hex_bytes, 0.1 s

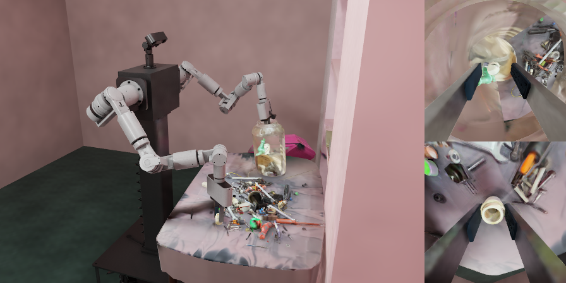R 29 888 1448, -1 100 0, 49 0 -87, 33. L 324 682 2016, 20 97 -15, -36 -7 -93, 47. Camera 919, 0 34 94, 100 0 0

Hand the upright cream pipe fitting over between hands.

800800800800800800B84800800800800800800817
